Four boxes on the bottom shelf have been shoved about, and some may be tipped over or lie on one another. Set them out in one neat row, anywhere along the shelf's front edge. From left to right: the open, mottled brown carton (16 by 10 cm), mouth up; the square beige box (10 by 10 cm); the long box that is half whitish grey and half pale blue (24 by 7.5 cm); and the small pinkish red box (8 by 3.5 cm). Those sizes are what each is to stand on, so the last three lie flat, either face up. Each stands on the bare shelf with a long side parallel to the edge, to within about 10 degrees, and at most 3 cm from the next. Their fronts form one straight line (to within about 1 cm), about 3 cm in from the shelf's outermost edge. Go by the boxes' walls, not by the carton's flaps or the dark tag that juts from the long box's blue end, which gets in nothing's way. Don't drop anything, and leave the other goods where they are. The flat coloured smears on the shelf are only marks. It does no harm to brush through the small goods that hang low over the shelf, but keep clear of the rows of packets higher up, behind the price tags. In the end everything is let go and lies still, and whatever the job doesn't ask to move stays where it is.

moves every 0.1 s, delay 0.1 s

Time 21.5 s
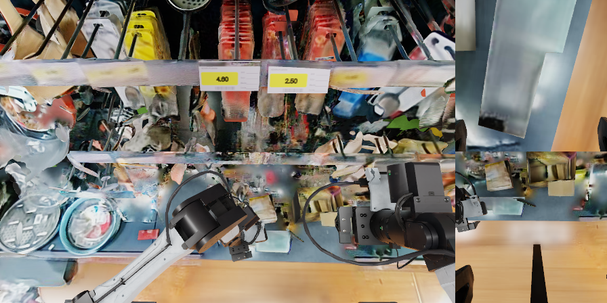C561 R569651293500596528600500499098 L509757304523597503522498402094

R495528511500503499500 L484479515505486495500
R494529514501503499500 L482479514505485495500
R491539513498502499500 L472477510504483496500
R494530510 L481481512504486496500
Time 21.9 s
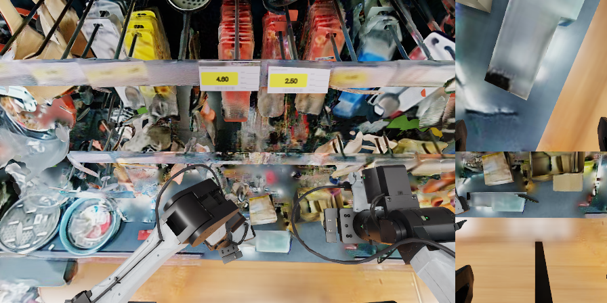C561 R567662295501597524600500499098 L499754303523597507535498407094

R494528512500502499500 L481482513505486496500
R493530514501503499500 L479481513505485495500
R491540513498502499500 L470478510505483496500
R494530509 L479482512504486497500
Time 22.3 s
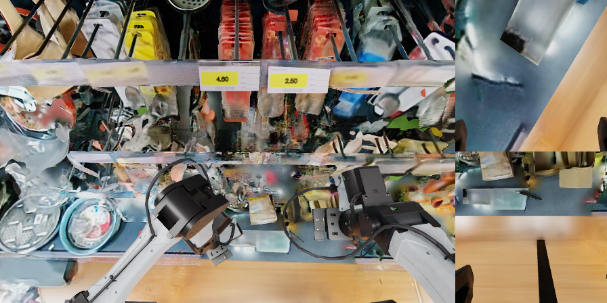C561 R564673297501598519600499499098 L488751302522597510549498413094

R494528513501502500500 L480482512505486497500
R492530515502502500500 L478482513506486496500
R489540514499501499500 L468480510505483497500
R492531509 L474484509504486498500
